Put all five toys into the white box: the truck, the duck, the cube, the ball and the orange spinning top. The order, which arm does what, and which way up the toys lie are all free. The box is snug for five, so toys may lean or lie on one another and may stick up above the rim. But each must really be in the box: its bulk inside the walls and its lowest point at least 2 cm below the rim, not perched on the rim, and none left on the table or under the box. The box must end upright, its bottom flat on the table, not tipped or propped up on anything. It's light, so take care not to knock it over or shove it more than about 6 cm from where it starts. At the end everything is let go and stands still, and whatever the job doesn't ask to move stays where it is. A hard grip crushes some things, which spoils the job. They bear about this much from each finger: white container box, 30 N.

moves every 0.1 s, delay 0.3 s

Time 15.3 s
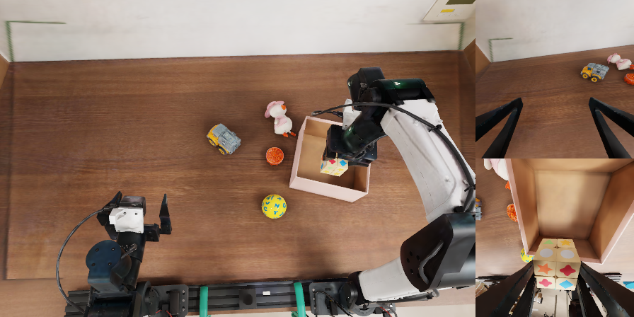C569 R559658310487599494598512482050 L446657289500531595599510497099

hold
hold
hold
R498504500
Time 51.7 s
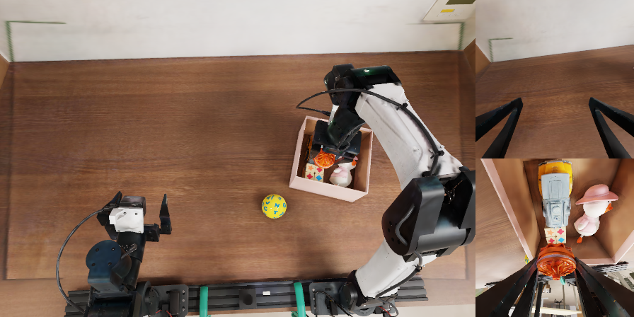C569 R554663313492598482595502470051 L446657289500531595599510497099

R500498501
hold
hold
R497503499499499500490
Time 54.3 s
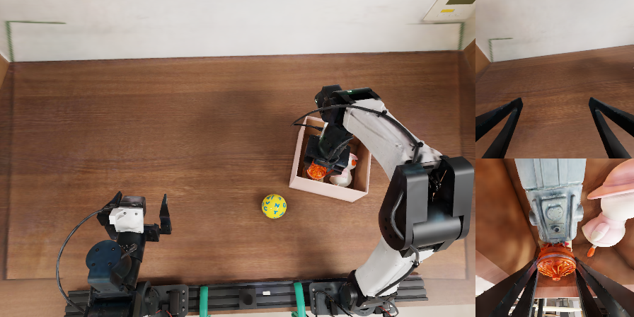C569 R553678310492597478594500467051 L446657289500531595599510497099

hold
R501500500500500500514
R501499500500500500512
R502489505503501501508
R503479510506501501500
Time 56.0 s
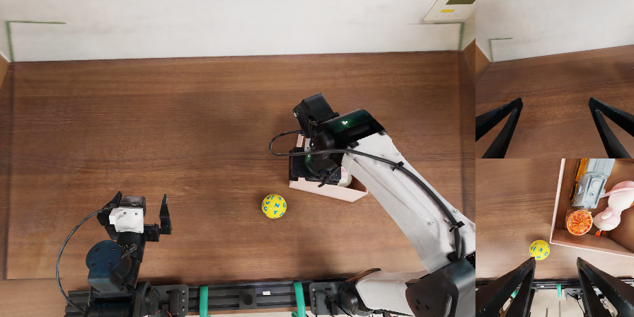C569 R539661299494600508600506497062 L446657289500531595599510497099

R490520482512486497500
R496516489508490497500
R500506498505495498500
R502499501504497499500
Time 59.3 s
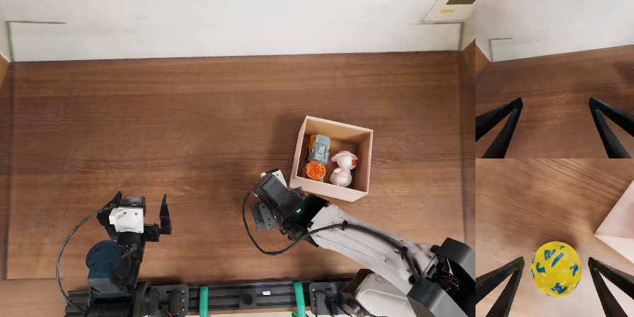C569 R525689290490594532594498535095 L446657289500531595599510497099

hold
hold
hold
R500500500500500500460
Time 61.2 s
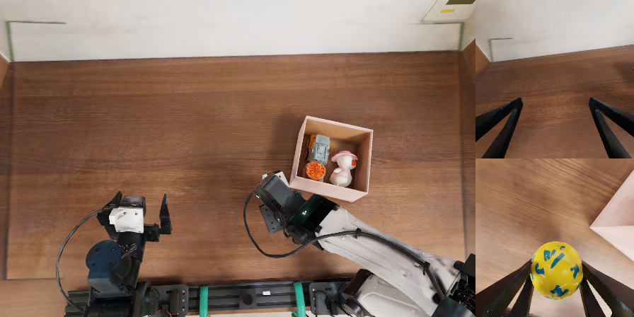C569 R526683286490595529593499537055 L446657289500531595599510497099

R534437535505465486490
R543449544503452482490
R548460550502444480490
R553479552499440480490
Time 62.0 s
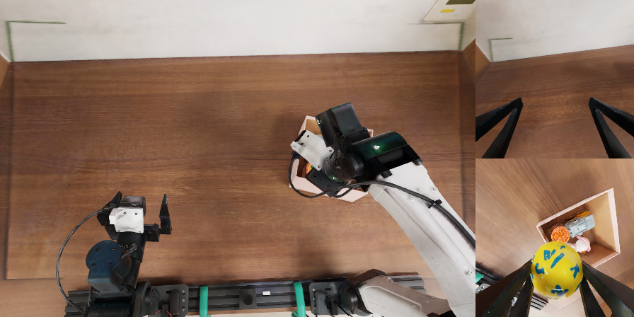C569 R553655305501597524556479580055 L446657289500531595599510497099

R517506518499470496490
R506499510501480498490
R502495509502488500490
R499493507502494501490
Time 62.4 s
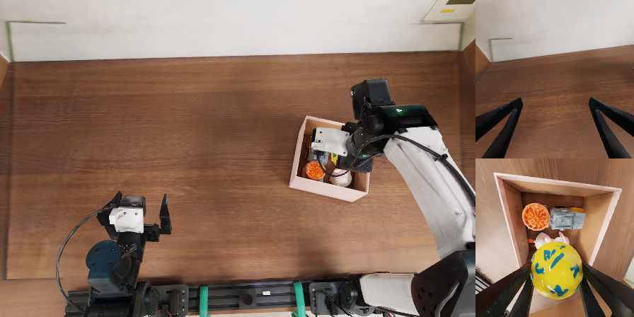C569 R567660315505598518515482597055 L446657289500531595599510497099

R499493507502497501490
R499492507503498501490
R500492507503499501490
R500494505
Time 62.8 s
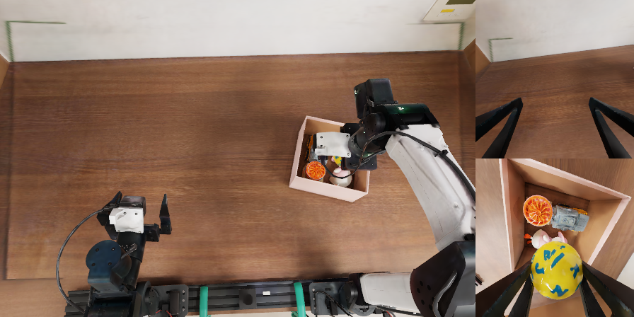C569 R568662316504598517503483598055 L446657289500531595599510497099

R500495503
R500497502
hold
hold
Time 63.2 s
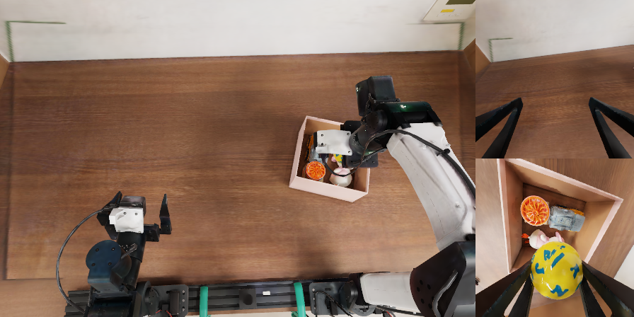C569 R568660317503598519502481598055 L446657289500531595599510497099

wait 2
R501507497498500500490
R503514495497501500490
R503523497497501500490
R503531497496501500490
R502539495495500500490
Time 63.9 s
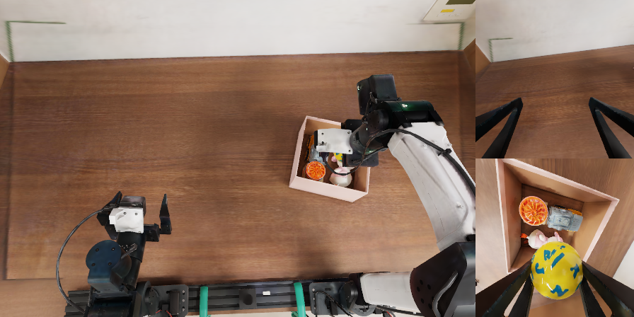C569 R568659318503598520502480598055 L446657289500531595599510497099

R500541494495500500490
R500537493495500500490
R500533492494500500490
R500523495496500500490
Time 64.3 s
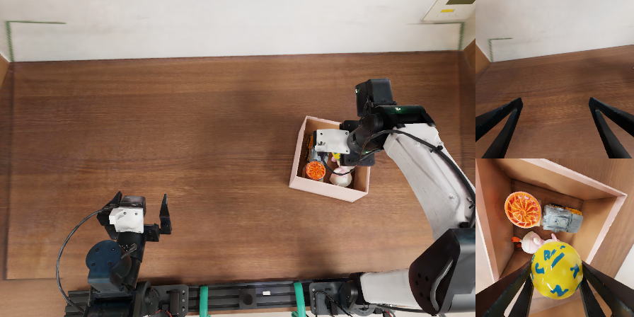C569 R569666321503598522503478598055 L446657289500531595599510497099

R499515498498500500490
R500511496
R500510494
R500511492497500500490
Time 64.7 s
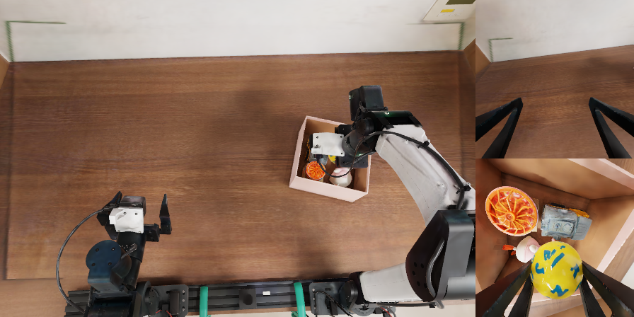C569 R569673322503598521503479598055 L446657289500531595599510497099

R500511492497500500490
R500511492497500500490
R500511491496500499490
R500509492497500499490
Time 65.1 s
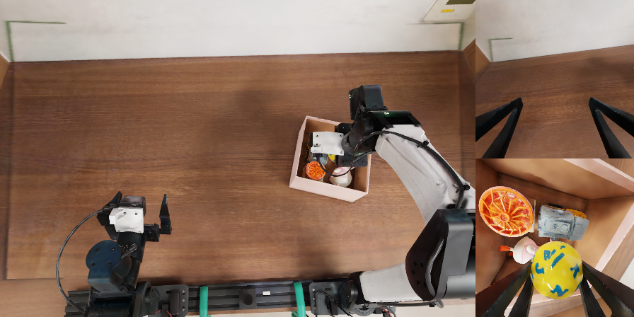C569 R569673323502597522503478597055 L446657289500531595599510497099

R500506495
R500503497
hold
hold
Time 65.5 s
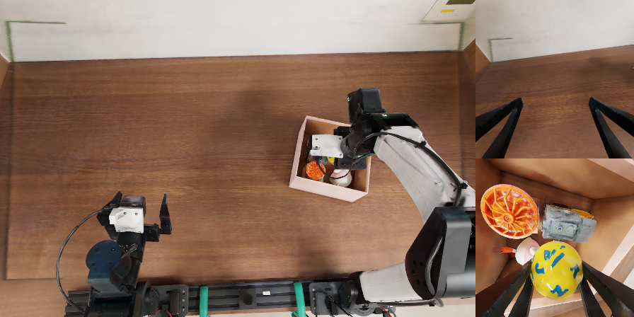C569 R569675321502598520503480598055 L446657289500531595599510497099

hold
R501499500500500500519
R501499500500500500519
R500488503502500500513
R498477505505499500500
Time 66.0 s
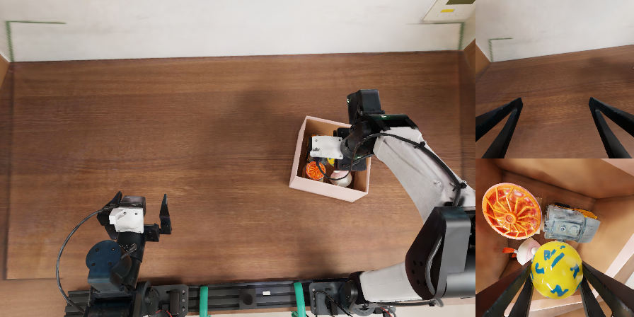C569 R569676321503598519503481598058 L446657289500531595599510497099

R499469504505499500500
R499461505506499500500
R503454503508502500500
R507451499509504501500
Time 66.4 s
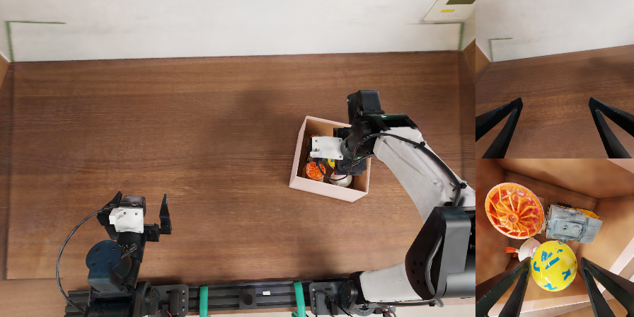C569 R569675320503598518503482598073 L446657289500531595599510497099

R515456487510510502500
R521460478510516502500
R531467466512526504500
R538476457513533505500
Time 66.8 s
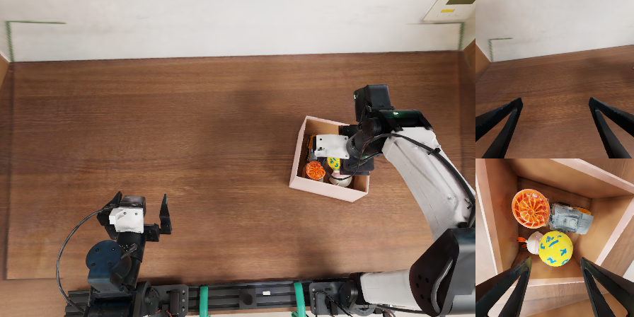C569 R570666317503598519504480598073 L446657289500531595599510497099

R543484453514539506500
R543487455516542506500
R538494461515540506500
R533498466513536505500
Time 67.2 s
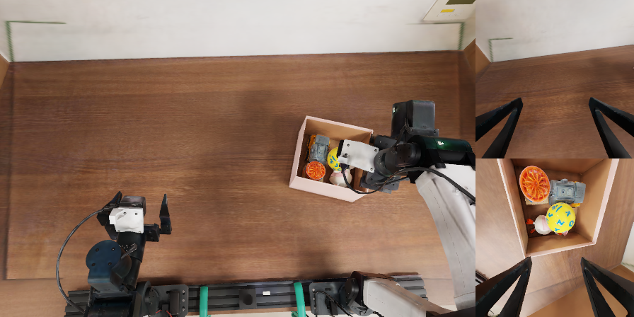C569 R581657305508595530529469590073 L446657289500531595599510497099

R522503477509527505500
R515505485506519504500
R507503493504511503500
R502500497503507503500
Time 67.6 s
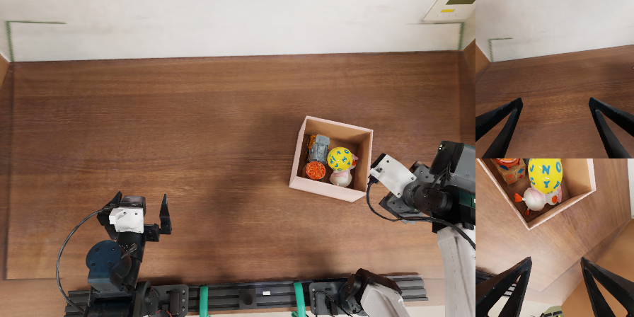C569 R594655291519590539563458566073 L446657289500531595599510497099

R500496500503504502500
R500496500503503502500
R500496500503502501500
R500496501503502501500
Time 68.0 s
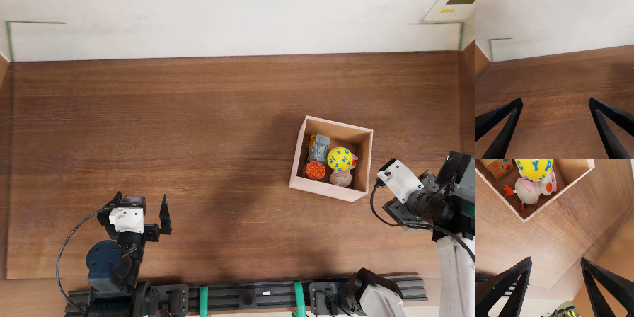C569 R597657289522590538570459558073 L446657289500531595599510497099

R499496501502502501500
R499498501
hold
R500498501
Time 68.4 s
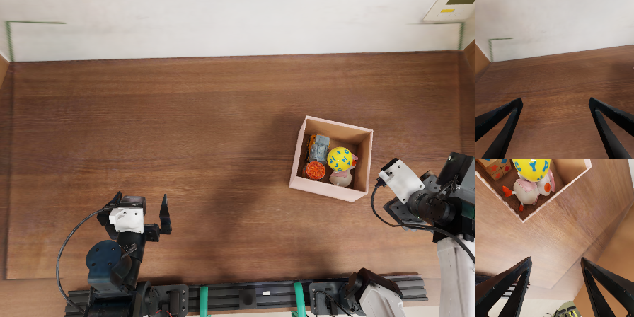C569 R597657289522590539571458556073 L446657289500531595599510497099

hold
hold
hold
hold
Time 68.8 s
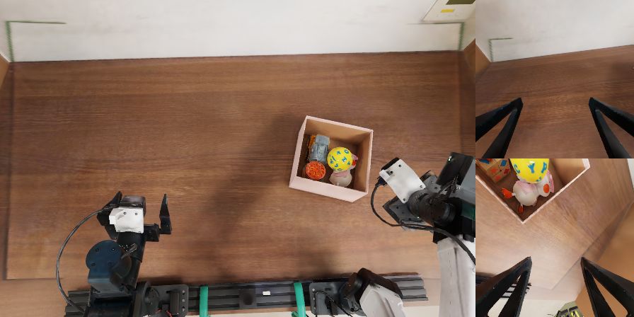C569 R597657289522589539573458555073 L446657289500531595599510497099

hold
hold
hold
hold
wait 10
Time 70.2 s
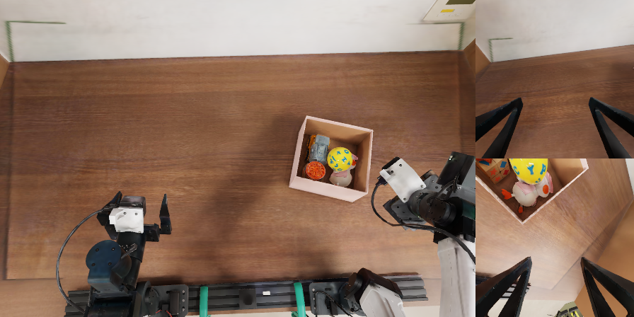C569 R597656289522589539573458555073 L446657289500531595599510497099

hold
hold
hold
hold
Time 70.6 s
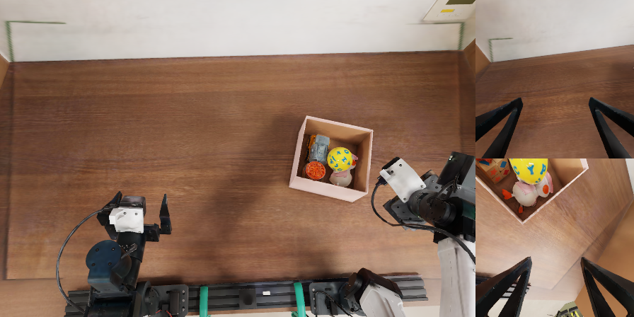C569 R597656289522589539573458555073 L446657289500531595599510497099

hold
hold
hold
hold
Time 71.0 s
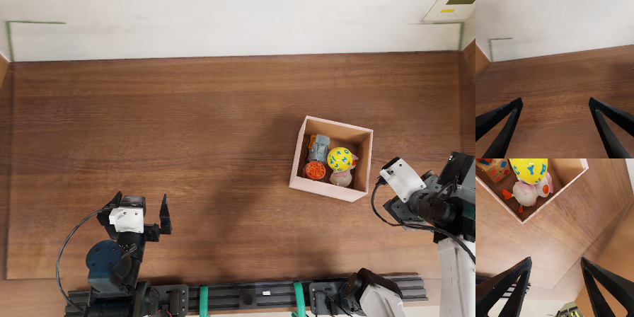C569 R597656289522589539573458555073 L446657289500531595599510497099

done
